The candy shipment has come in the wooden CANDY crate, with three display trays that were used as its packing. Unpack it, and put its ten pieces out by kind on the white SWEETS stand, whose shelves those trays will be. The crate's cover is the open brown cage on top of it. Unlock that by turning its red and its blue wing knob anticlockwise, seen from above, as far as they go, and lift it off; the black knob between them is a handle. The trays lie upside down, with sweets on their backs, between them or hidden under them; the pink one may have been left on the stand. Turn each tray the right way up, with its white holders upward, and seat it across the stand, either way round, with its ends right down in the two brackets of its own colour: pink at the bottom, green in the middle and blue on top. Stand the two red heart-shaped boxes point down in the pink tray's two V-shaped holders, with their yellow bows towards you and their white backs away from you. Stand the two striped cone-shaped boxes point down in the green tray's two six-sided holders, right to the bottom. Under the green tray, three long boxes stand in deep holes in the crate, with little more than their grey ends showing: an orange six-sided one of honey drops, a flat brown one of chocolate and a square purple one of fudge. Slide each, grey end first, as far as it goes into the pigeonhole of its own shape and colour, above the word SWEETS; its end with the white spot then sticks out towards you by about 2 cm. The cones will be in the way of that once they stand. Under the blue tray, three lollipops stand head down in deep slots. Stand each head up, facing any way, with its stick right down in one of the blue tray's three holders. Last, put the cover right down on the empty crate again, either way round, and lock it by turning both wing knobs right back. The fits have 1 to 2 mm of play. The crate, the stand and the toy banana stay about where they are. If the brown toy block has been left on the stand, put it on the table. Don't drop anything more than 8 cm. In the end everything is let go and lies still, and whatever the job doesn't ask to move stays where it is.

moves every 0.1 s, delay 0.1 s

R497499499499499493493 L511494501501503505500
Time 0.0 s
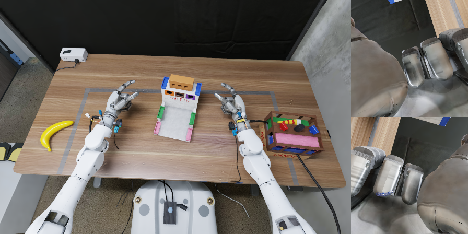C563 R548674373412497548458456420095e583650230 L456669371595494530476544587096e409649235

R495498498499497485493 L522488502502505510500
R495496496499496479490 L533477504504508515500
R496497495498496477493 L539472505506510518500
R497496494498495477490 L541470505507511520500
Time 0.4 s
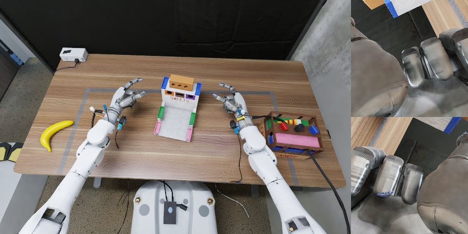C563 R547674372413522544451466420081e590646229 L469665371597512520477536591096e407646238

R499496494498495476493 L540470506507511521500
R503495495499495476490 L538471506507511522500
R504492496499495476492 L536471506507512522500
R508493496498495476490 L532474506507512522492
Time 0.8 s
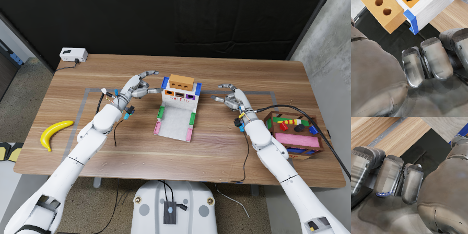C563 R548674369423553537447480418065e600638229 L485658372591541506484523596096e404639247

R509491496499495476493 L529476507507511521492
R513490496499495476490 L526480508507511521493
R514490495499495477493 L524483508507512521500
R517487496499495476490 L520486509507512521492
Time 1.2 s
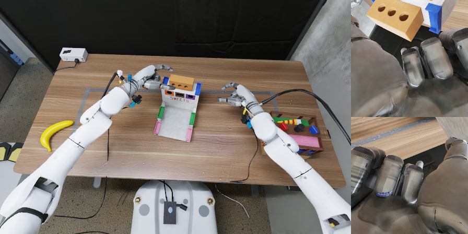C563 R553672367443577530448495415049e608629232 L497655372575567495496512599084e404631258

R519487496498496476492 L517489511507511521493
R521483497499496476490 L515490511507511521488
R522481497499495476493 L513490512507511521491
R522482498499495479492 L509488513507511520489
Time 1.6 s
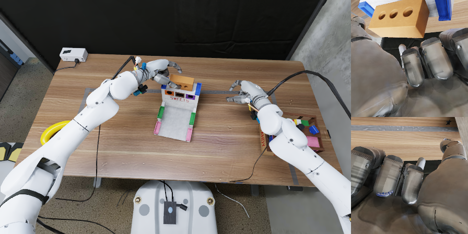C563 R562667365472593523454508411033e613619234 L502656374549587491510504599066e408622269

R521482499499496482494 L508488513507510519492
R512489500499498490500 L505488513506508516493
R503494501500500497500 L505489510504507512500
L503491507503504506500
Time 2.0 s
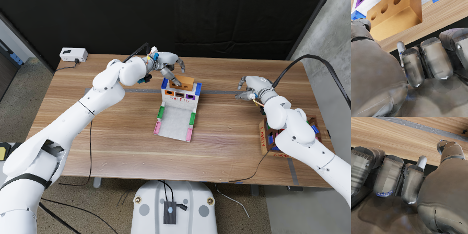C563 R567663365486597521459514410027e615612236 L504654377527596493522501598053e412614277

L502493504
L501498502
hold
hold
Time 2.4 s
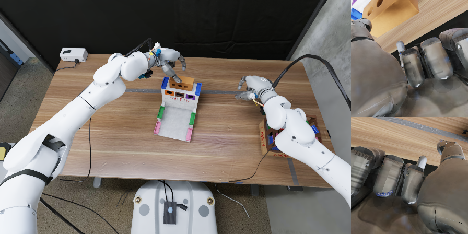C563 R567663364486597521459514410026e615612236 L504653379525597494523500597053e413611278

hold
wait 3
R501500499e500501499
R504502495499500497500e500503496
R508505489497500495500e500507493
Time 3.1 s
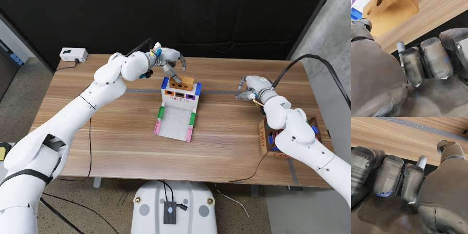C563 R568663364488597521459515410026e615613235 L505653379525597494523500597053e414611279

R513507483496501493500e499511489
R521507478495503492500e499513485
R527507473494506491500e499514481
R535506469494508491500e499514478
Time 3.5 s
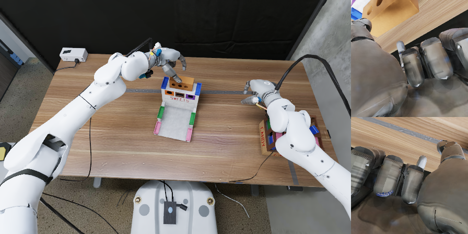C563 R576664356502599515457514411026e615617231 L505653379525597494523500597053e414611279

R539503465494510492500e500514475
R546501461494512492500e500513473
R546499459495513493500e500511472
R545498458495514494500e500508473
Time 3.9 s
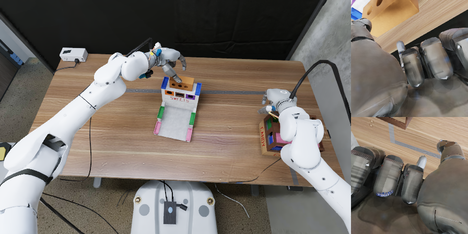C563 R594662342515599506445514418026e615622222 L505653379525597494523500597053e414611279

R541497460495514495500e500506476
R534496465497512496500e500504479
R525496472498509497500e501502482
R515499481498505499500e500501488
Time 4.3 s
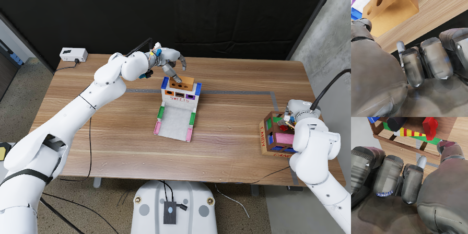C563 R607660328522598499432514428026e614624214 L505653379525597494523500597053e414611279

R507501492e500501494
R503501497
hold
hold
